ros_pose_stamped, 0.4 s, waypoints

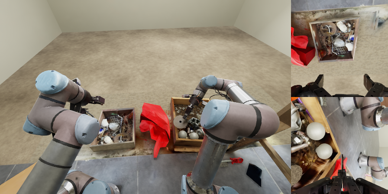R 466 -190 180, -64 51 -58, -45 36 81, 4. L 375 370 423, 48 1 -88, -3 100 0, 87. Camera -47 60 922, 69 4 -72, 4 -100 -2
right_pose: {position: {x: 0.4663, y: -0.1905, z: 0.1801}, orientation: {x: 0.385, y: -0.801, z: -0.412, w: 0.200}}
right_gripper: {position: 0.0036}
left_pose: {position: {x: 0.3753, y: 0.3702, z: 0.4225}, orientation: {x: -0.015, y: 0.969, z: 0.003, w: 0.248}}
left_gripper: {position: 0.0872}

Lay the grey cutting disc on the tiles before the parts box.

right_pose: {position: {x: 0.3317, y: -0.0918, z: 0.1662}, orientation: {x: 0.321, y: -0.832, z: -0.422, w: 0.163}}
right_gripper: {position: 0.0002}
